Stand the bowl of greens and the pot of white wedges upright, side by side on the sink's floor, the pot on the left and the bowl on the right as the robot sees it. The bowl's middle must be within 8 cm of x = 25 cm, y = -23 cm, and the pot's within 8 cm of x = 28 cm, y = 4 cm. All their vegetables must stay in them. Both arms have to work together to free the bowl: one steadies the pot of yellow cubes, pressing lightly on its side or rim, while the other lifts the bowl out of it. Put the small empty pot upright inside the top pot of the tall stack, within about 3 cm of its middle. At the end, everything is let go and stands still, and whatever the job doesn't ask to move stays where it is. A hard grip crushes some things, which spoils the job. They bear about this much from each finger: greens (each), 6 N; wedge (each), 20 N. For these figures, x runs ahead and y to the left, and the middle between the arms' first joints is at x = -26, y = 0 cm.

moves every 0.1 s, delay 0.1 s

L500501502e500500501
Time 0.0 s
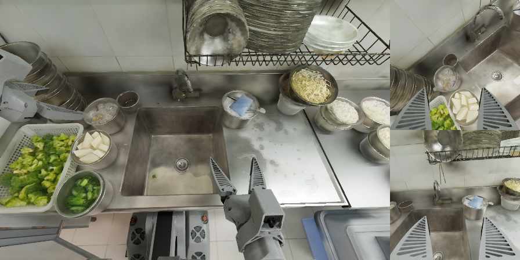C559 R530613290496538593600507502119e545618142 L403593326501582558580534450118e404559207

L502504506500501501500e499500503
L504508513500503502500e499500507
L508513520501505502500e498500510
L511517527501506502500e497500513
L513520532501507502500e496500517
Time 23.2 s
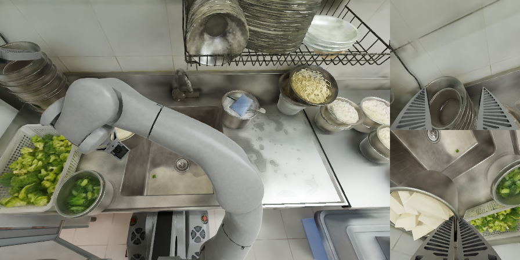C559 R418628317457582537443507418002e522586275 L356575371484549586592538496118e383562224

R508535532500507497498e502510508
R513555546500510496498e504515512
R516570553501511496498e507519514
R520581555501511496498e509522516
R524589554502509496498e510525516
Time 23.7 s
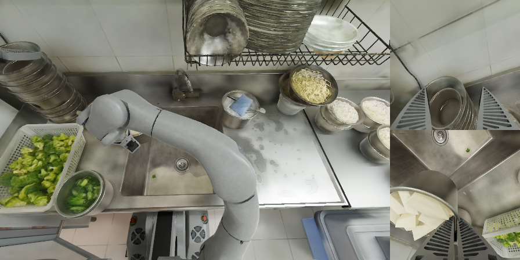C559 R425656341469584545431513429002e525593280 L356575371484549586592538496118e383562224

R525596547503505496498e512527516
R525600537503501496498e513529515
R521601521502497497498e513529514
R516601504501493498498e513529512
R511597487499490500498e513528510
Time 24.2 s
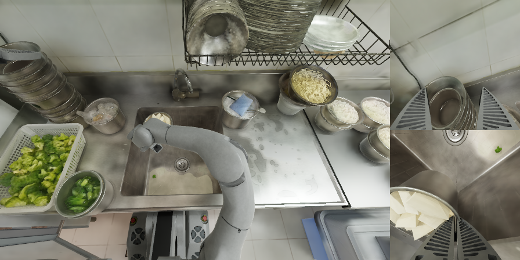C559 R437705358474583550433522429002e531605287 L356575371484549586592538496118e383562224

R506589471496488502498e513526507
R502578458495487503498e512523506
R498565452494487504498e511520504
R497552452494489504498e509517503
R498537460495492503498e506513502
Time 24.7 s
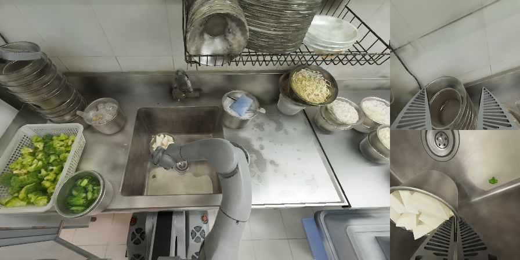C559 R439742339461585537449514415003e536615290 L356575371484549586592538496118e383562224

R498522473496495502498e504508501
R499510488e502504500
R500504497
R501503499
R501503499
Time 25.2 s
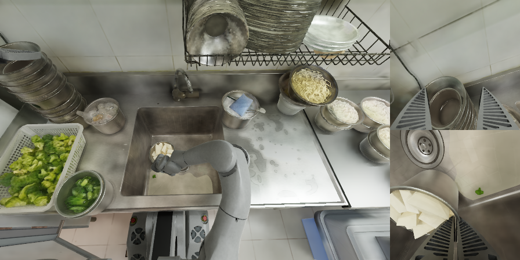C559 R438747333458585532453510412003e537618290 L356575371484549586592538496118e383562224

R501503499
R501503499
hold
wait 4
R500503500503500503497
R500507500505500506497
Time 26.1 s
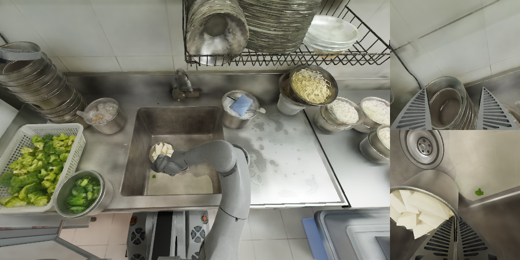C559 R438748333457584534453511412003e538619290 L356575371484549586592538496118e383562224

R500508499503501504497
R499507499
R500505501
R500504502
R500502501500500500514
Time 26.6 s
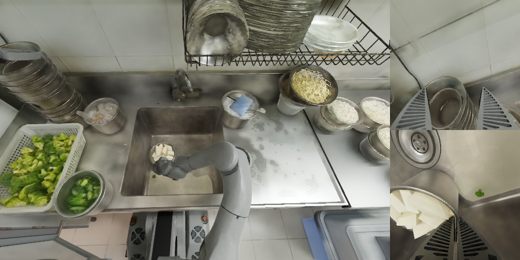C559 R438751332454581535452511413003e540623290 L356575371484549586592538496118e383562224

R499500500500500500508
R500500500500500499510
R500501499500500499505
R506491495
R512480491
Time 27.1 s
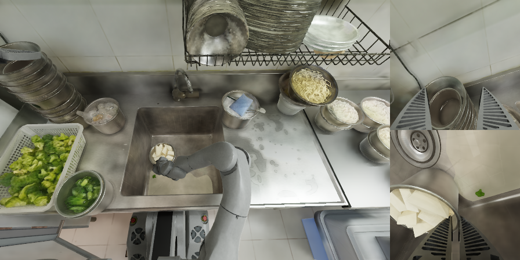C559 R437750331453581535453511412015e542621289 L356575371484549586592538496118e383562224

R515469493500495499500
R515464496500490499500
R510468502501489499500
R507477505500490499500
R506489504500495498500
